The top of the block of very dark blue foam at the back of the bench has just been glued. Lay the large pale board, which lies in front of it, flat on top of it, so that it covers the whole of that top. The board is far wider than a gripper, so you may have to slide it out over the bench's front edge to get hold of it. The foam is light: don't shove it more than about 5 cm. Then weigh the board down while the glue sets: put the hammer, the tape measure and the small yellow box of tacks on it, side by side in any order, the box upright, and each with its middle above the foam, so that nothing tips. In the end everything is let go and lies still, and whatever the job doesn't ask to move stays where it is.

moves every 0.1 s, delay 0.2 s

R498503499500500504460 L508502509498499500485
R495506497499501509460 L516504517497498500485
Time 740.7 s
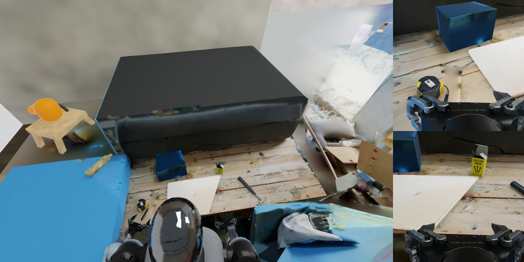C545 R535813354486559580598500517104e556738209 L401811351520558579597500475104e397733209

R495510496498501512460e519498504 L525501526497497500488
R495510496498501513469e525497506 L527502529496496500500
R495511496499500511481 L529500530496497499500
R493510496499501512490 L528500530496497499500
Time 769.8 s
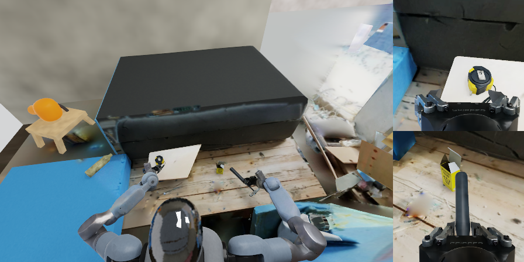C545 R578806417460576551580503559029e616719293 L405776430478565573595498531088e364732304

R479474509 L493492487
R482479507 L494494489
R488484506 L496496492
R490486506 L497497493
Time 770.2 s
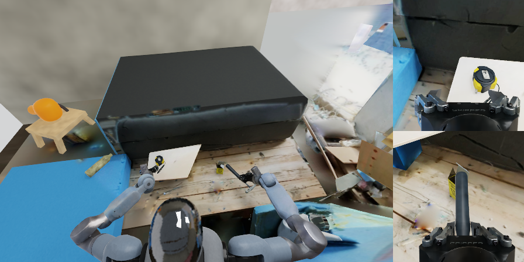C545 R571798419459576550580503560029e616718294 L402772425478565573595499530088e361728300

R491487506e502492504 L497498494
R490486506e502491505 L496498495
R493488504 L497498495
R494490504 L497499495
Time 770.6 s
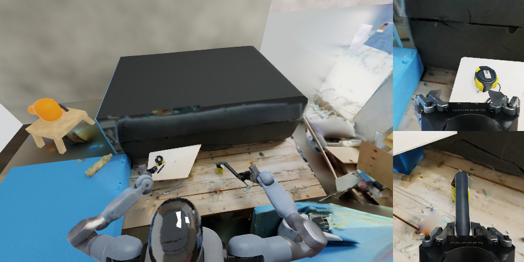C545 R567795420459576551580503560029e616717295 L401771423478565573595499530088e359726298

R493491503 L497499495e495492498
R493490504 L497499495e495492498
R493491504 L499498497
R496492504e502492503
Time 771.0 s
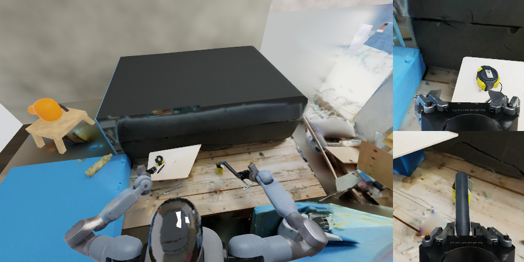C545 R566793420459576550580502560029e617715296 L400770421477565573595499531088e358725297

R497494503e502492502
R500495503
R499495503
R498495503
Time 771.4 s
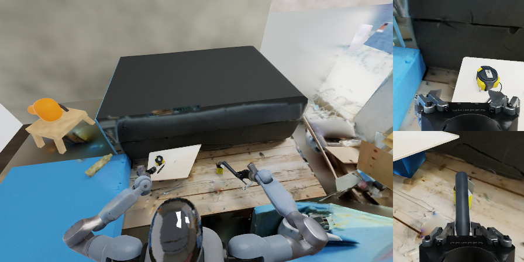C545 R565792421459576551580503560029e617714297 L400770421478565573595499530088e357724297

R499496502
R499497501
R499498500
hold
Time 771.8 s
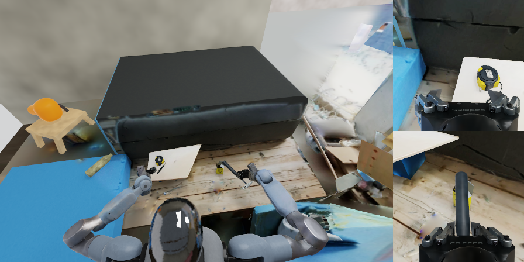C545 R565791421459575551580502561029e617714297 L400770421478565573595499530088e357724297

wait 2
R487500503
R474500507500499500490
R463499508
R463500508
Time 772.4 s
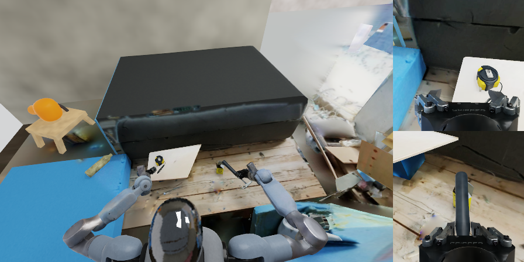C545 R560791423459575551579502561029e616716298 L400770421478565573595499530088e357724297

R464500509500499500490
R474500505e495499514
R475500506501499500490e496496515
R473501508
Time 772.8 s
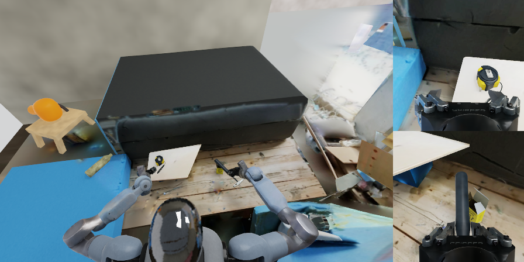C545 R546791426457575550578503562029e612720305 L400770421478565573595499530088e357724297

R461500508500498500490
R472500504
R476500506e493498517
R473501508e491497521
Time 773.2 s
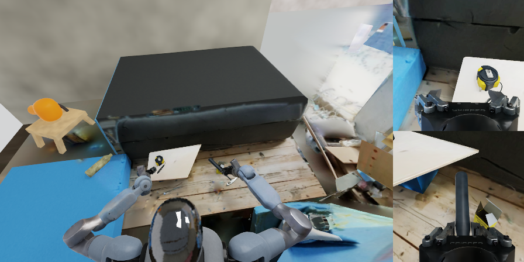C545 R534790429456575550577503563029e608721311 L400770421478565573595499530088e357724297

R462500509500498499490
R474500506
R477501506
R474502508e489494521
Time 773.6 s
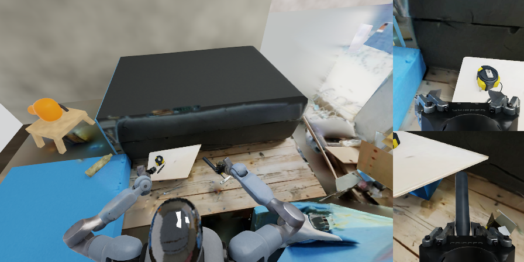C545 R522790432457575550577502564029e604722320 L400770421478565573595499530088e357724297

R462501508
R475500506
R478501507500499500490
R474502509e485494521
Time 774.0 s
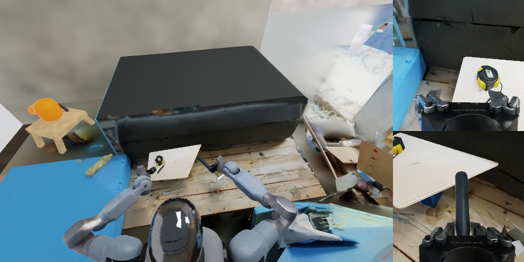C545 R511790434456575550577502564029e599721326 L400770421478565573595499530088e357724297

R463501509e480494526
R476500506500498499490
R478501507
R474502510
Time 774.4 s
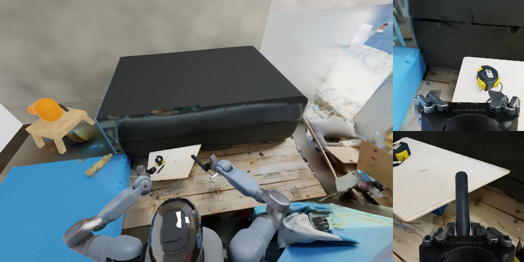C545 R499790437455575549576503565029e593720334 L400770421478565573595499530088e357724297

R462501509e476495524
R475500506e485487519
R480500508
R475502510501499499490
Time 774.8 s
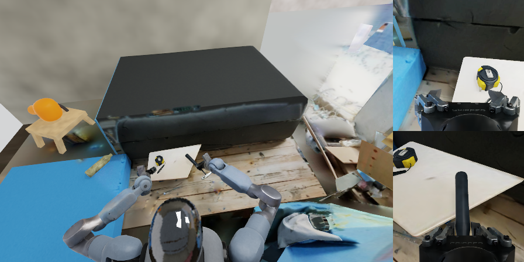C545 R488790440455575548575503566029e585720341 L400770421478565573595499530088e357724297

R463502508
R476501506e481488517
R479501508e481484518
R476501512
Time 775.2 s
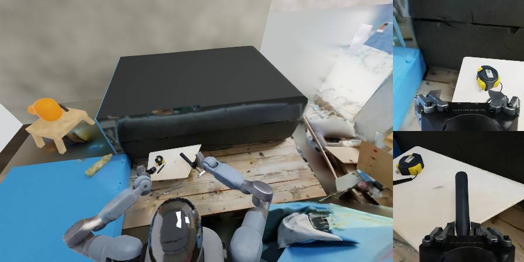C545 R476790442453574548574504567029e577718347 L400770421478565573595499530088e357724297

R464500510500499499490
R476501506
R480501508e478487513
R475502510e472484515
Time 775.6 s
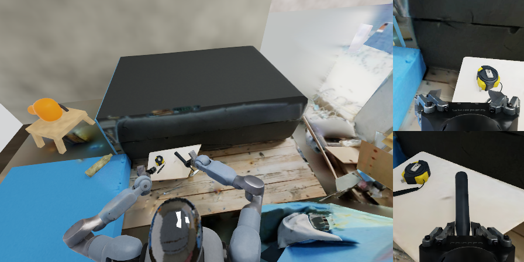C545 R464789446454575548574502568029e567715353 L400770421478565573595499530088e357724297

R465499511501498499490
R477500508
R481503510
R475504512e467491509
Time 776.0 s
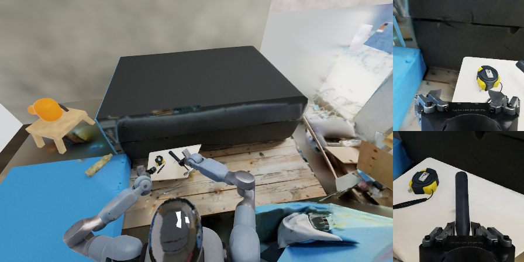C545 R453789448453575547573503568029e556711358 L400770421478565573595499530088e357724297

R464503509e459489510
R478501508
R491514508
R493527508500500499490
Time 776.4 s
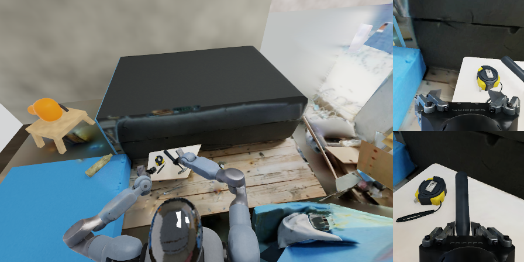C545 R441790451453575547573503569029e544710360 L400770421478565573595499530088e357724297

R493529502
R499524500
R504516503
R503513501e494499500
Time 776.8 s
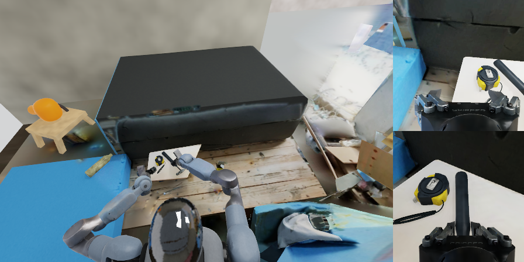C545 R439798453453575547573503569029e538712360 L400770421478565573595499530088e357724297

R499506499500500499517e496496501
R501503499500499498517
R501503498500500499515
R503503499500500499505
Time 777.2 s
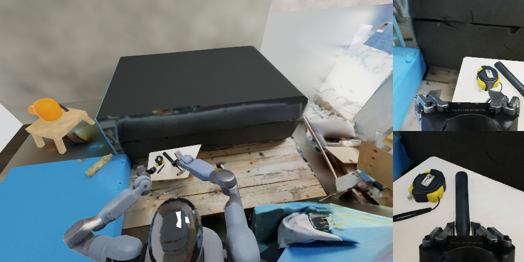C545 R439800454453575547573502568040e537712360 L400770421478565573595499530088e357724297

R507496494
R511489489
R516477485
R517470480e538478502
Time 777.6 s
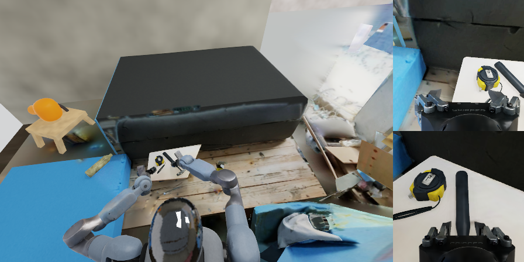C545 R442799452454575548573501568045e542710360 L400770421478565573595499530088e357724297

R524470482e540475500
R528473485
R527481489
R522485492
